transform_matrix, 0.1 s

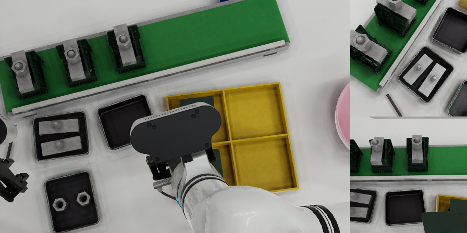R 313 0 142, 45 5 -89, 9 -100 -1, 50. L 339 239 117, 14 -20 -97, -82 -57 0, 25. Camera 166 35 950, 23 -5 -97, -22 -97 0
right matrix: 0.887 0.093 0.452 0.313 0.080 -0.996 0.048 0.000 0.454 -0.007 -0.891 0.142; gripper: 0.050
left matrix: 0.551 -0.823 0.139 0.339 -0.799 -0.568 -0.197 0.239 0.241 -0.003 -0.971 0.117; gripper: 0.025

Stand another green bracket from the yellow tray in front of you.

right matrix: 0.934 0.074 0.350 0.300 0.070 -0.997 0.026 0.031 0.351 0.000 -0.936 0.133; gripper: 0.048
left gripper: 0.024
